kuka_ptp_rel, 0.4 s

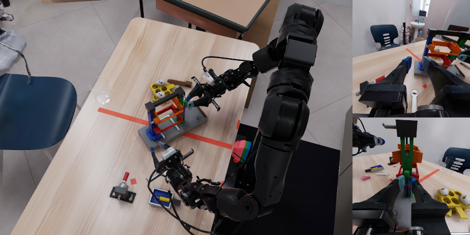R joints 6 27 -42 53 8 20 51, 280 -60 116, 65 76 -2, 76 -65 2, 9. L joints 0 -45 34 68 -32 -25 -41, 312 167 168, 79 -61 -3, -61 -79 8, 23. Camera 99 646 1151, 16 -52 -84, -95 -30 0

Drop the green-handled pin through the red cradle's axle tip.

R: PTP_REL {A1 0.24, A2 -0.29, A3 -0.13, A4 -0.83, A5 -0.12, A6 0.05, A7 0.35}
R: GRIP(0.0)
L: GRIP(22.7)
